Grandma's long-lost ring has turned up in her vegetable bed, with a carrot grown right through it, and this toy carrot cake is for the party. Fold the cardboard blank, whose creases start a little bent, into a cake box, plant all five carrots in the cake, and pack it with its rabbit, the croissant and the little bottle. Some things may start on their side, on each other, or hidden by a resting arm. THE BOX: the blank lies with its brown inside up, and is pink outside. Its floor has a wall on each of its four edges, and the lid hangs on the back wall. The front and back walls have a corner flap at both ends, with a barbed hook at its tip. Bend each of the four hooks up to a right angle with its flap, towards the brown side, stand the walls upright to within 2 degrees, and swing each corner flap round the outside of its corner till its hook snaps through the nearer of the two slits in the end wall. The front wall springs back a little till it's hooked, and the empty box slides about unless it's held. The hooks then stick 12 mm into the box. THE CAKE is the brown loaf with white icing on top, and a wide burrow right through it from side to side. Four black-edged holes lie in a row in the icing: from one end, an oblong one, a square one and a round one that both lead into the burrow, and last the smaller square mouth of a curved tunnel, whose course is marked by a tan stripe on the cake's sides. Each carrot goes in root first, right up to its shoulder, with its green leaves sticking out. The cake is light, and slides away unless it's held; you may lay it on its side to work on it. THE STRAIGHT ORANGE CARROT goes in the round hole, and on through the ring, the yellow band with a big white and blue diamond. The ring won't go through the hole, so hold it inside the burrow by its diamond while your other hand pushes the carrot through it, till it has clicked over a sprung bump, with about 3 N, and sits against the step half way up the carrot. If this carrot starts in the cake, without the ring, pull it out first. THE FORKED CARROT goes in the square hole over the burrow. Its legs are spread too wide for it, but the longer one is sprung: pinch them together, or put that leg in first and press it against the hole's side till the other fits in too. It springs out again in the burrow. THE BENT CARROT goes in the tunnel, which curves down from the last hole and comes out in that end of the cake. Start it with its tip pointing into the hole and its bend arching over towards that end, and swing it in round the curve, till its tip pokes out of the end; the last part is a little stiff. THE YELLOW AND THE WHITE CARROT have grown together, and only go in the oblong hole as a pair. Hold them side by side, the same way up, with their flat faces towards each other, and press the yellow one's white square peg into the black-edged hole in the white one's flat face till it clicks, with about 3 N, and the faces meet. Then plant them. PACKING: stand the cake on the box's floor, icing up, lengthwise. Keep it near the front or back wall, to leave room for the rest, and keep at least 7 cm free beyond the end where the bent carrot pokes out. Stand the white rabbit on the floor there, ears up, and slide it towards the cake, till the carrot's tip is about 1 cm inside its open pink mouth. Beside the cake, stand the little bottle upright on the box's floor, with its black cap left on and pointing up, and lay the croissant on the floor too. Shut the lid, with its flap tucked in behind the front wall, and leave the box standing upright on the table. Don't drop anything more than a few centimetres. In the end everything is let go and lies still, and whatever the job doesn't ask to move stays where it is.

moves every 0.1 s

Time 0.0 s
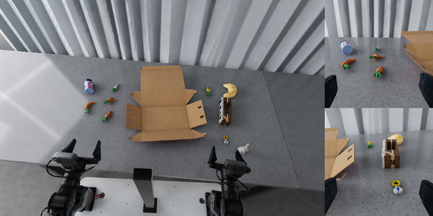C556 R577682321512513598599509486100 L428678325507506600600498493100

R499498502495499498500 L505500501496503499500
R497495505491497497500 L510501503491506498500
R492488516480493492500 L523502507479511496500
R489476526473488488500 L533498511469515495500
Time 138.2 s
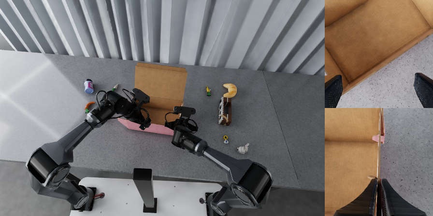C556 R530685357509572569599501486005 L482672350524592531580500440087

L475500507506472507500
L485502506504487506500
L492504504503498506500
L494504503503502506500
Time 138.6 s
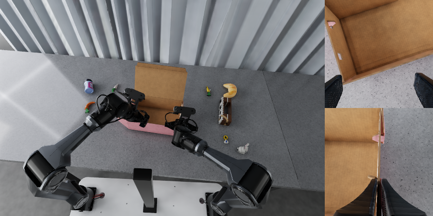C556 R530685357509572569599500486005 L479671351516592537590502457087

L495504503503503506500
L495504503503503506500
L495504503503503506500
L495504503503503506500
L495504503503503506500
L495503503503503506500
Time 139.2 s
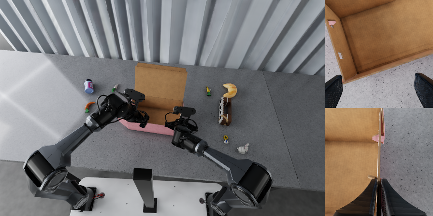C556 R530685357509572569599500486005 L478672351514592537590503457087

L496502503503503505500
L497501503502502504500
L498501502501502503500
L498501502501502502500
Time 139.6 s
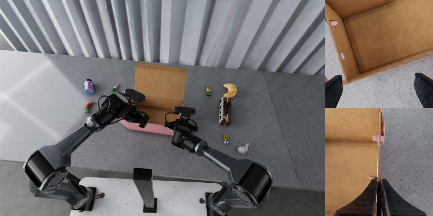C556 R530685357509572569599500486005 L478672352513592538590505456087

L498501502501502502500
L498501502501502502500
L498501502501502502500
L498501502
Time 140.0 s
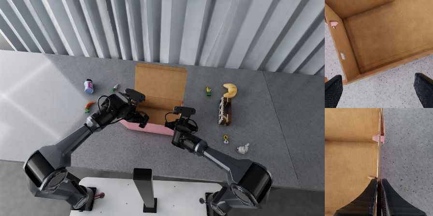C556 R530685357509572569599500486005 L478672352513592538589505456087

L498501502
L498501502
L498501502
L498501502
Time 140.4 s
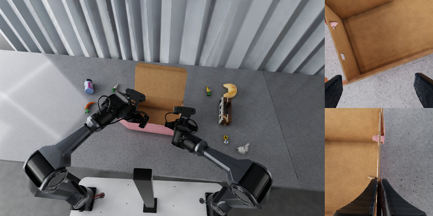C556 R530685357509572569599500486005 L478672352513592538589506455087

L499501502
L499501502
hold
hold
L490497505504485501500
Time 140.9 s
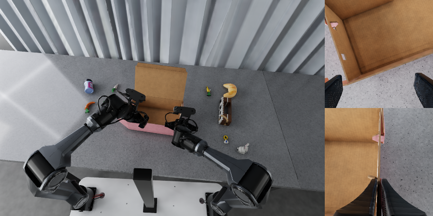C556 R530685357509572569599500486005 L477672352511591539590507457087

L481494509508471501500
L476488513513461498500
L475483514517459496500
L478480514520462493500
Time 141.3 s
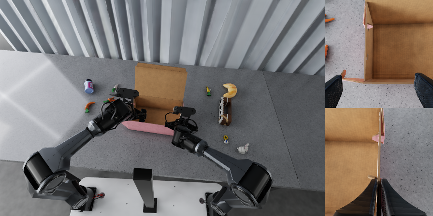C556 R530685357509572569599500486005 L472669356496585553600508494087

L480479513522466491500
L484486511520474492500
L488493510517480494500
L493516508510486499500
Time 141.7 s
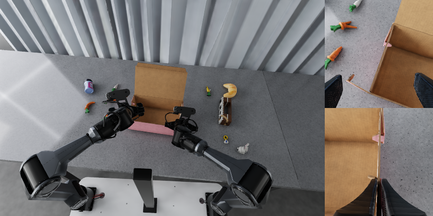C556 R530685357509572569599500486005 L468667359487575565597496524087

L495535507504488504500
L496532505501492506500
L496523505501496506500
L496509504502498505500
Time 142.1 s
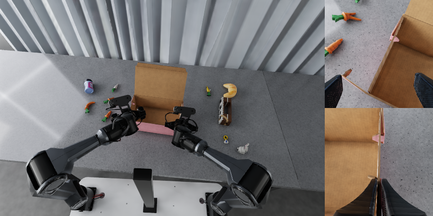C556 R530685357509572569599500486005 L468676359482574564595496532087

L495502504502499505500
L494500504502499506500
L494500504501499506500
L494500504501499506500
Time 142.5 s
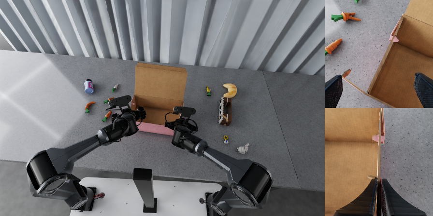C556 R530685357509572569599500486005 L469676360482574565595495532087

L494500503501499506500
L494499503502499506500
L494499503502499506500
L494499503502499505500
L493500503501499505500
L493500503501499505500
L493500503501499506500
L493500503501499506500
L493500503501499506500
L493500503501499506500
L493499503501499506500
L494499503501499505500
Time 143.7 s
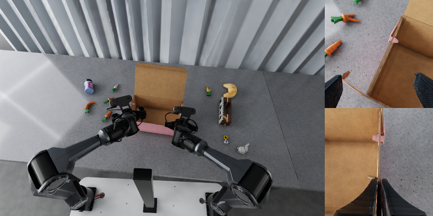C556 R530685357509572569599500486005 L469676360481573565595497531087

L495499502501499503500
L496499501
L496499501
L496499501
L496499501
L496499501
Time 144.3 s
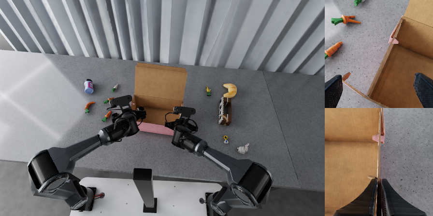C556 R530685357509572569599500486005 L468676361480573566595498531087

L496499500
L497500500
hold
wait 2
L498504499
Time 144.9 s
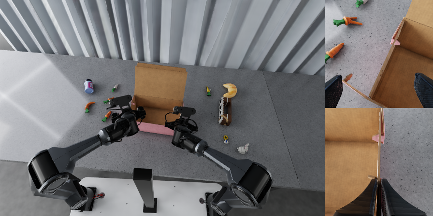C556 R530685357509572569599500486005 L468676361479572566595498532087

L498508499
L498517498500498501500
L498524497
L499524497
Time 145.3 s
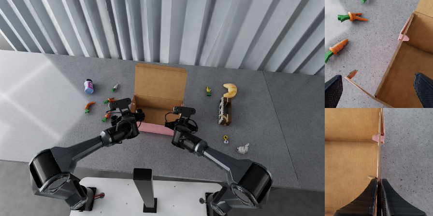C556 R530685357509572569599500486005 L466681360476572565594500535087

L501520498500500500500
L502511499
L502506499
L501503499
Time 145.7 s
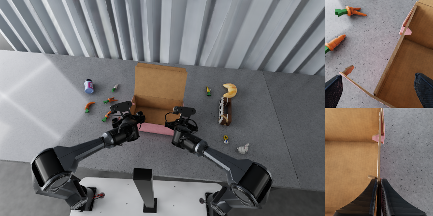C556 R530685357509572569599500486005 L466685360476572565594500534087

L501502499
L501502499
L501502499
L501502499
L501502499
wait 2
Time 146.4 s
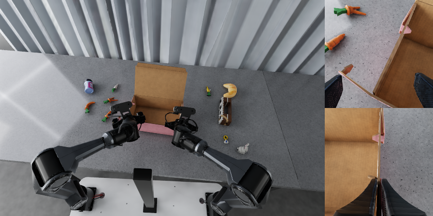C556 R530685357510572569599500486005 L466685359477572565594500534087

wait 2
L500500501
L500500502
L499500505500500499495
L499499508500500499495
L499498510500500499490
L499498511500500499490
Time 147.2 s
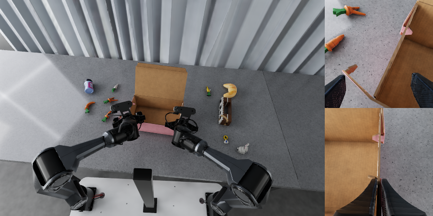C556 R531685357510572569599500486005 L466686361476572565594500534077

L500497511500500499490
L500497509500500499490
L499497508501500499490
L499496506501500498490
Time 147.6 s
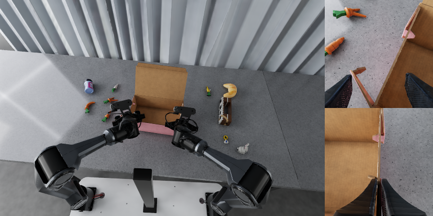C556 R531685357510572569599500486005 L465686363476572565594501534062

L500495506501502498490
L500495506501503498490
L500496505501506499490
L501496503501508499490
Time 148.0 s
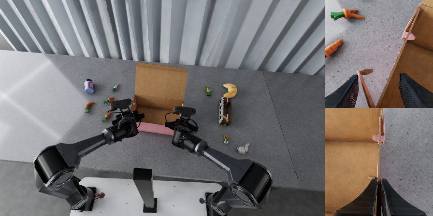C556 R531685357510572569599500485005 L465687364478573565595501531047

L501495502501511499490
L501493502501512498490
L503493501502515498490
L503493499502517499490
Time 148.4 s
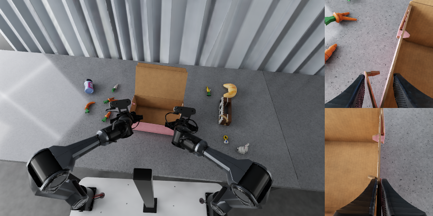C556 R531685357510572569599500486005 L465687364486572568598501519033

L504494497501520498490
L505494496501522499490
L506495495501520498490
L507496495501518497490
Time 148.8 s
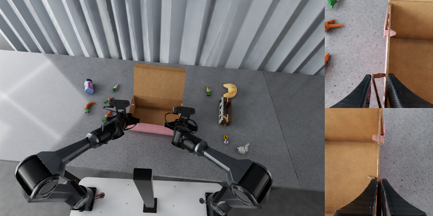C556 R530685357509572569599500488005 L464686363500572569600503496018

L506496497501512497490
R502500501 L506496498500507496492
R503500501 L505497498500503496494
R503499501 L504497498500502496495
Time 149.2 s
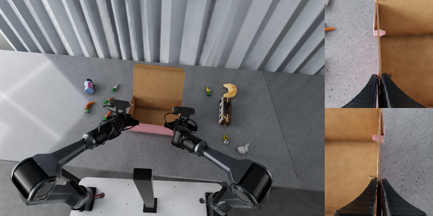C556 R530685357508572569599500488005 L465686362506572569599503488006

R503500501 L502497499500500496495
R503500501 L502497499500500496495
R504499501 L502497499500500497500
R504499501 L502497499500501497505
R503499501 L502497499500501497500
R503499501 L502497499500501497500
R504499501 L502497499500501497500
R504499501 L502497499500501497500
R504499501 L502497499500501497500
R504499501 L502497499500501497500
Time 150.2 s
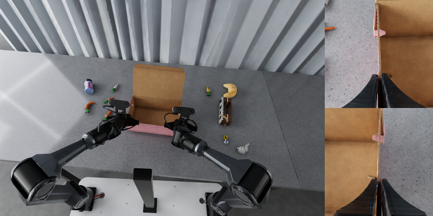C556 R529685357508572569599500488005 L465686362507572569599502488005

R504499501 L502497499
R503499501 L502497499
R503499501 L502497499
R502499501 L502497499
R502499502 L502498499
